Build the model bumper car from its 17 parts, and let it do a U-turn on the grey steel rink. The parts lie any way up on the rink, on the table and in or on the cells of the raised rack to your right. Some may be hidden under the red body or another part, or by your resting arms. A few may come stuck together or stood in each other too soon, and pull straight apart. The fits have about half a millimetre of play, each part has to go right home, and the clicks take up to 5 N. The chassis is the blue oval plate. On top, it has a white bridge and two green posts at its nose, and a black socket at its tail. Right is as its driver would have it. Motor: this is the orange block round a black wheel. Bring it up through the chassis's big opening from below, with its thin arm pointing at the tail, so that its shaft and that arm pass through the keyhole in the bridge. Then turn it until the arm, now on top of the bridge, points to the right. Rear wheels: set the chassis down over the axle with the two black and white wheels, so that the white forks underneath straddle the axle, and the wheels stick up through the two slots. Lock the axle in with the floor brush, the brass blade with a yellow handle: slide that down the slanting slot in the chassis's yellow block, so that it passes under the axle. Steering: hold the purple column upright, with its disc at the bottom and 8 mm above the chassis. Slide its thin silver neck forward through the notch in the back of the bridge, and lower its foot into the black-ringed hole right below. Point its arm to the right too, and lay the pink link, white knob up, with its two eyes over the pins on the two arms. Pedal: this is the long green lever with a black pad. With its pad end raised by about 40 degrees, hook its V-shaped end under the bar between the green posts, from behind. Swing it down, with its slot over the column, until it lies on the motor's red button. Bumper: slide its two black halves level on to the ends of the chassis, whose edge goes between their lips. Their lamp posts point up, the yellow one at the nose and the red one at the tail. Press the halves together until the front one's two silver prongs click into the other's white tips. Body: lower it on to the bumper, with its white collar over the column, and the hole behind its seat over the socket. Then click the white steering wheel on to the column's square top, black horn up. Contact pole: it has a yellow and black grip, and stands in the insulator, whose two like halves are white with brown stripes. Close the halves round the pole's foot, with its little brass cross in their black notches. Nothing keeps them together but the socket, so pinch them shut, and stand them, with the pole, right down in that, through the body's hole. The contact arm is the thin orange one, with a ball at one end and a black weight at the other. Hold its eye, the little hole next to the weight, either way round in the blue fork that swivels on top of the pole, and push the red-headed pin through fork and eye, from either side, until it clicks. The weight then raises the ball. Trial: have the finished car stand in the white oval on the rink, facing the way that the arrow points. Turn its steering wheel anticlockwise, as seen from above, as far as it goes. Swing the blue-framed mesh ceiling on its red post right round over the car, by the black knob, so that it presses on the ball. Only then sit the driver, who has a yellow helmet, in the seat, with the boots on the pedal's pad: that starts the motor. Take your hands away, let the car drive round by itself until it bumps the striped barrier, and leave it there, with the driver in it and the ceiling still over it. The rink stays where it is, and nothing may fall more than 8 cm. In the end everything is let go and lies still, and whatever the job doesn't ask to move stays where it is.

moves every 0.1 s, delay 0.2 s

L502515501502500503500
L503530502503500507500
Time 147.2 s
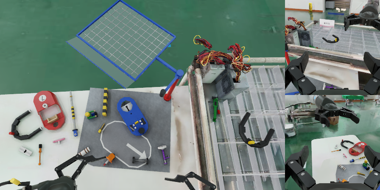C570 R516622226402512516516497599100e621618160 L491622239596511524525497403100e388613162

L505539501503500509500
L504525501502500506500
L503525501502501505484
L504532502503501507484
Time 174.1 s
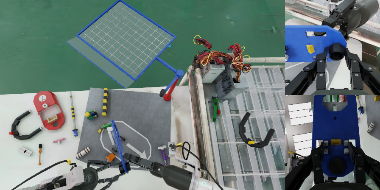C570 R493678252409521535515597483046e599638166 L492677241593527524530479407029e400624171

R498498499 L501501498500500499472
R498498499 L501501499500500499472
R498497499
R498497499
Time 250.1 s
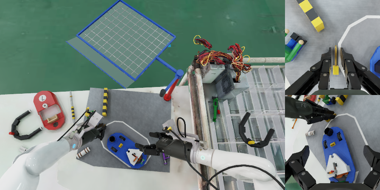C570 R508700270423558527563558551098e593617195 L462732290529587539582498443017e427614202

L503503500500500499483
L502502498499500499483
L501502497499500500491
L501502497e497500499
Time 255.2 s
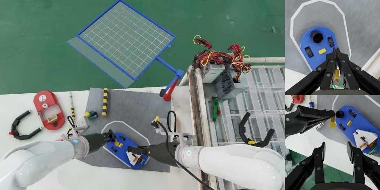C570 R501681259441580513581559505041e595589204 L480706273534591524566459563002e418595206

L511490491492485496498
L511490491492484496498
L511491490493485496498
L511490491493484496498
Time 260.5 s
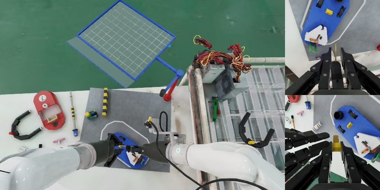C570 R496690260441580511581559505015e588595206 L488689262534592517509479597017e435555211

L499501498
hold
hold
hold
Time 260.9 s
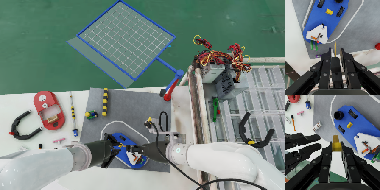C570 R496690260441580511581559505015e589595206 L487687261534592517508479597017e435551209

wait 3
R500507499506495499490 L499499501503507502500
R499513499512489498490 L498498502506514504500
R501518499514488497490 L497498503507516505500
R502517500514489496490 L496499503507516504500
R502517500514488496490 L496500502507517504506
R502517500515488496490 L496502502507516505506e500499499
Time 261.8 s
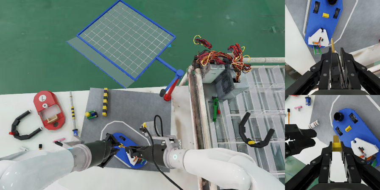C570 R495696259442580516580553529015e591598204 L486687262533593519531471591017e435551209

R502517499514489496490 L496504502507516505507e500500500
R501517499514488496490 L495505503507517505500
R501516501514488495490 L494505503506517505506
R501517499514488495490 L494507502506516505500
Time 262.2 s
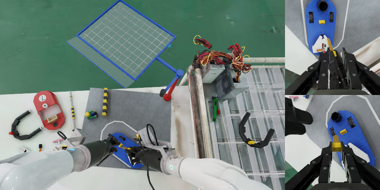C570 R495702259443579522576539552015e594602202 L484688263531593521554465577025e434551209

R500516499515488495490 L494507503506516505506
R502517499514489495490 L494508503506516505500
R501517498514488494490 L494509503506516505506
R501516499514488494490 L494509504506516506500
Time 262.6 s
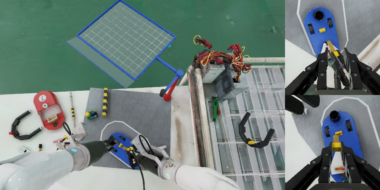C570 R494709258445578529567521571015e594605200 L482691264529593522573464558031e433553209

R498515499512489494490 L494510502506517506506
R497515500511491495490 L495510503506517505505e491512501
R493512502507495497490e494515496 L495512502506516505506e490514501
R492511502503498499490 L493512503506517506500
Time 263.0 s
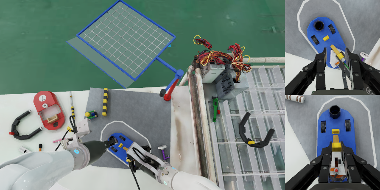C570 R494715259447578535557502582015e594609198 L479694265527593523587466535037e432556210

R494505503 L494512503505517506506
R498502501 L494512504505516506504
L493513503505516506506
L494513503506517506505
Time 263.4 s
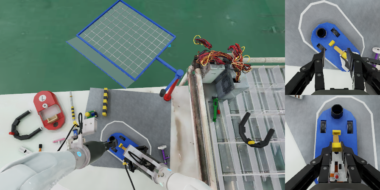C570 R493718259448577536556499583015e592613198 L477699266525594524595472510044e430561211

L494512504506516506506
L494513503505516506500
L494514502504517506500e494516501
L495513503505517506500e494516500
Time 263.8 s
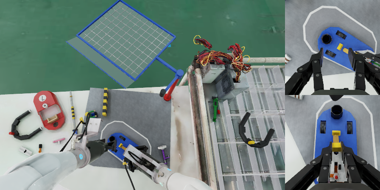C570 R493718259447577536555499583015e592613198 L474704268523594526597480484050e429565211

L494513503505516507500
L495513501505517507500
L497514502504516506500
L497513502504514506500
